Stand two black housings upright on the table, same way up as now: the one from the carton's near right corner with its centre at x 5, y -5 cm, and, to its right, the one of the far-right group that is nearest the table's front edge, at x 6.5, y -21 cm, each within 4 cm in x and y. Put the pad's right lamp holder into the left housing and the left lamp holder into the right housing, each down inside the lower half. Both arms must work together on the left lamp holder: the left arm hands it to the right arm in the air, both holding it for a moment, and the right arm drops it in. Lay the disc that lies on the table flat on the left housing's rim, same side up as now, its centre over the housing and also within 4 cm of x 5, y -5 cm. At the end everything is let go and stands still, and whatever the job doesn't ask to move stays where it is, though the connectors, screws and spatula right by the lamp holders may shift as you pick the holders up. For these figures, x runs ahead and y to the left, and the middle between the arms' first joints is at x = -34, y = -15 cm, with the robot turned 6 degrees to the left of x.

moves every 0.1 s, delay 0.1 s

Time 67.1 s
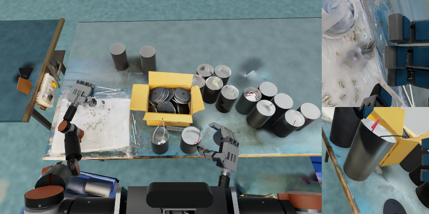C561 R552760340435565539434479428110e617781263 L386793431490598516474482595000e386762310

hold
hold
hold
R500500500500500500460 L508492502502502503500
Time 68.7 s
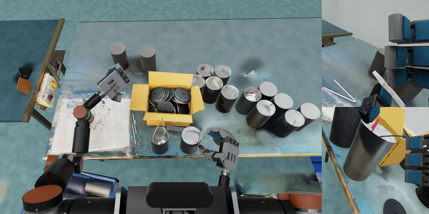C561 R552760340435565539434479428066e617781263 L435747432452549573545442568000e392757315

L545463486520509526500
L543466485521508527500e507492505
L540469484521506527500e507492505
L537471483521505527500
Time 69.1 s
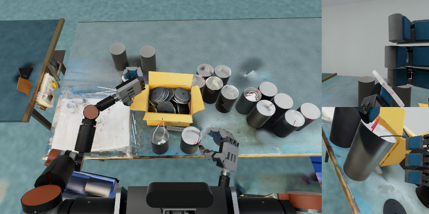C561 R552760340435565539434479428066e617781263 L454732426452501588576450542000e393753317

L534473483521504528500
L531475483522503528500
L530476482523502527500
R499494502504498499500 L528479482522501527500
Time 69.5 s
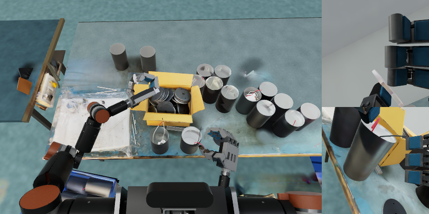C561 R552760340435565539434479428066e618781263 L468720418466453581594477525000e394748320

R498489503507496498500 L527480482522501527500
R495478505512492495500 L526481482523500527500e508493504
R493468507518489492500 L525482481523499527500e510494503
R493467508520491489500 L526484480523499526500
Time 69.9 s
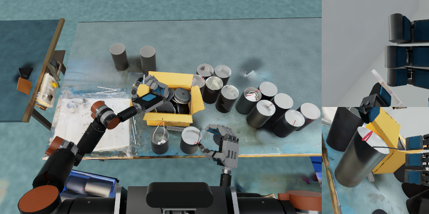C561 R550752342435563543441494419066e624780269 L480712410495418557597510523000e396744322

R492467508521493486500e519491526 L527485479523499526500
R491467509521496485500e513490525 L528486477523498526500
R492468510521500485500 L528488476523498526500
R490467510521503485500 L531490474523499526500
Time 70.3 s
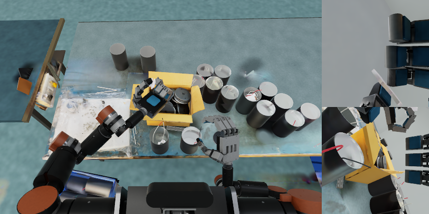C561 R546737346445560557452533419066e631775281 L492706401531408525586538535000e400740324

R488467510521505484500 L533492471524500526500
R485462509520508486500 L535496468524501526500e513499499
R484458508520511488500 L537498466524501526500e515500498
R480458501515509493500 L538504463523502525500
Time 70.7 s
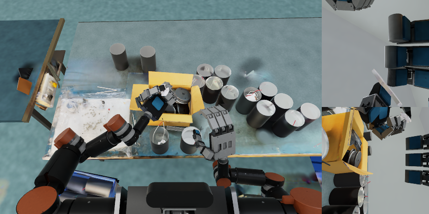C561 R540722350466549580456567440066e627770294 L506703387567426491566553554000e405737324

R478459496509507497500 L540508459523503525500
R482472494503503500500 L538513459522503524500
R487484493 L537516459522504523500e514503496
R494493496 L527512469516504516500e511508494
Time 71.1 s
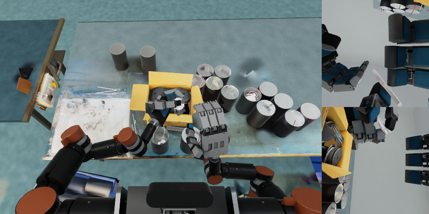C561 R532708349476542588455575452066e616766300 L524708369588465467547552571000e410735324

R499499499 L517509480509503509500
L509505490504501505500
L502501498
hold
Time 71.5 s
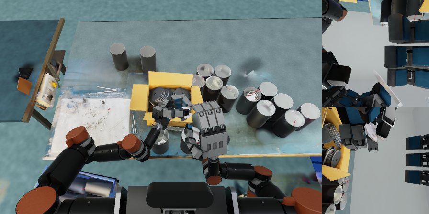C561 R531707348475542587455575452066e614765300 L530711362590481461543549576000e413736323

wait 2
R497502503499500501500
R494504506
R489508513497500501500
R485511518496500502500
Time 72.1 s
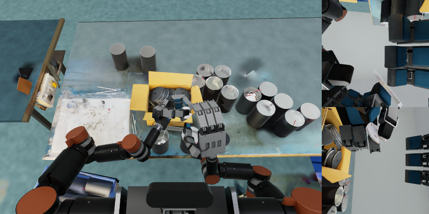C561 R529708351475543587454573450066e612765300 L530711362590481461543549576000e413736323

R489510516
R493508514
R496506510
R498503506
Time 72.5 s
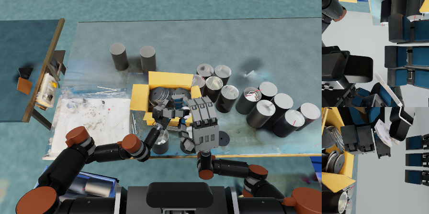C561 R525713358474545586453571448066e608764301 L530711362590481461543549576000e413736323

R499501502e499495506
Re500496505
hold
hold
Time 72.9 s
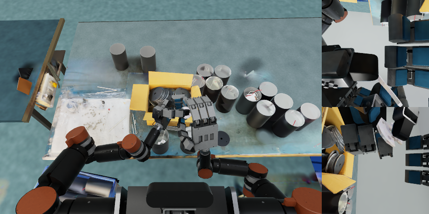C561 R525713358474545586453571448066e608763302 L530711362590481461543549576000e413736323

hold
R500500500499500500468
R500500500499500500468
hold
hold
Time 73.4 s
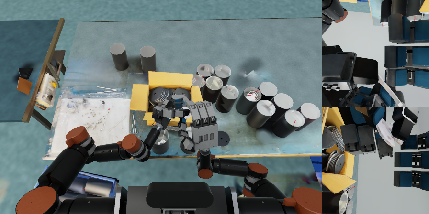C561 R525713358474545585453571448035e608763302 L530711361590481461543549576000e413736323

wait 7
L499500500500500500536
L499500500500500500536
L500500500500500500519
L500500500500500500506
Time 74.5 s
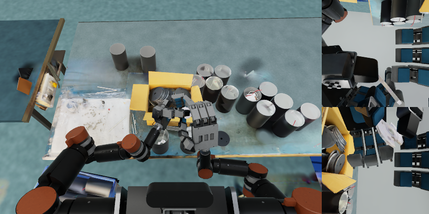C561 R525713358474545585453571448035e608763302 L530711362590481461543549576027e412736323

L500500500500500500505
L500500500500500500505
L494501502501500500505
L488502505501500500505
L473501511500499500500
L460499516500498500500e464505503
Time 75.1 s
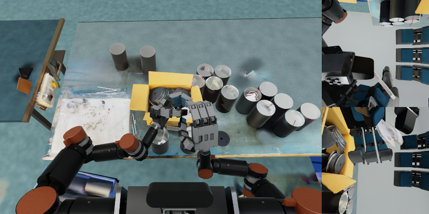C561 R525713358474545585453571448035e608763302 L525711363590481461543548576033e408736324

R505505496499500502500 L454487518500495500500e464501503
R510510492497500503500 L451476519499492500500
R519523486491500508500 L464478513500494500500
R527534481486499513500e510520475 L477485508501497500500
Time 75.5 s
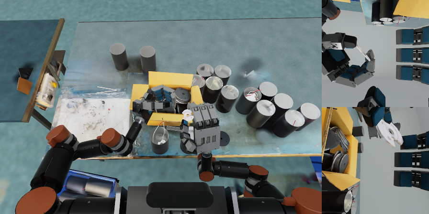C561 R528717356472548583449566445035e610766298 L506705371593480469537549579034e394734326

R525540484482499516500e508520471 L489493504
R523543488480499518500 L497498501e501508497
R515544494482499516500 Le503511496
R508543500485499513500
